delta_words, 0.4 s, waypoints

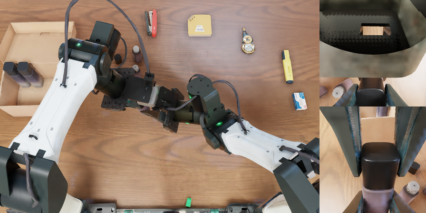R -39 751 257, -89 39 23, 23 -5 97, 24. L -59 713 260, 48 87 -7, -23 4 -97, 26. Camera 886, 0 95 33, 100 0 0

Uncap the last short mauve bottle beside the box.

R left 3 up 4 away 7 tipaway 2 cw 4 tipleft 1 close 24 L right 4 up 4 near 2 tipnear 1 ccw 4 tipright 2 close 26
